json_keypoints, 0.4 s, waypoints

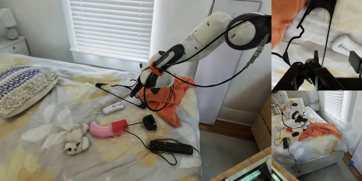R 723 296 84, 39 28 -88, -61 79 -1, 59. Camera -51 667 710, 73 -36 -58, -43 -90 3
{"arm": {"points": [675.9, 262.0, 188.7, 746.9, 264.8, 84.2, 698.5, 327.6, 83.1]}}

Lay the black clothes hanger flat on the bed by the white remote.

{"arm": {"points": [675.3, 263.0, 191.4, 747.3, 265.3, 87.4, 698.6, 328.5, 85.8]}}
